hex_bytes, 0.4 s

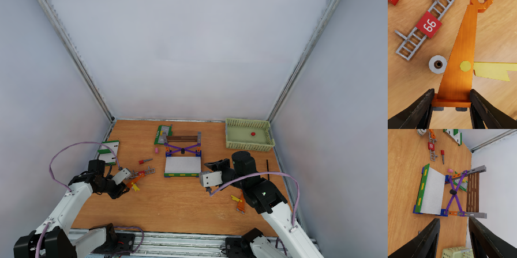R 57 602 286, -66 54 53, -10 -75 65, 34. L -342 810 281, 34 91 25, 77 -11 -63, 40. Camera 895, 0 77 63, 100 0 0

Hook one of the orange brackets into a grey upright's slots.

9EC5FC8C4A84928332A14B37C0D9514AE95A955FFF
